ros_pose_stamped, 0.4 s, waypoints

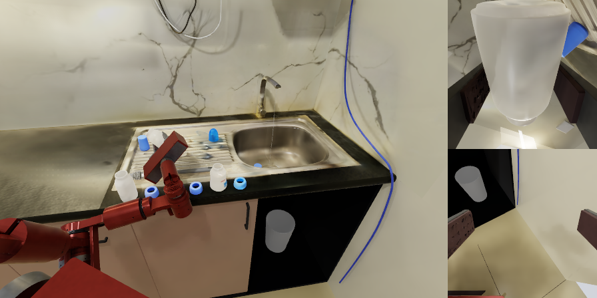R 415 -361 -113, 74 -2 -67, -1 -100 2, 94. L 630 508 113, 71 70 -8, -56 49 -67, 47. Base. Head 23 34. Camera 101 21 529, 76 33 -56, 39 -92 -1
right_pose: {position: {x: 0.4151, y: -0.3611, z: -0.1129}, orientation: {x: 0.915, y: 0.001, z: 0.404, w: 0.012}}
right_gripper: {position: 0.0940}
left_pose: {position: {x: 0.6298, y: 0.5082, z: 0.1130}, orientation: {x: -0.504, y: 0.535, z: 0.014, w: 0.678}}
left_gripper: {position: 0.0472}
base: {forward: 0.0000, left: 0.0000, turn_left: 0.000}
head: {pan: 0.398, tilt: 0.598}

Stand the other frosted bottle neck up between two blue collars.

right_pose: {position: {x: 0.4151, y: -0.3608, z: -0.1131}, orientation: {x: 0.915, y: 0.001, z: 0.404, w: 0.012}}
left_pose: {position: {x: 0.5817, y: 0.4496, z: 0.0999}, orientation: {x: -0.358, y: 0.576, z: 0.132, w: 0.723}}
left_gripper: {position: 0.0338}
base: {forward: 0.0000, left: 0.0000, turn_left: 0.001}
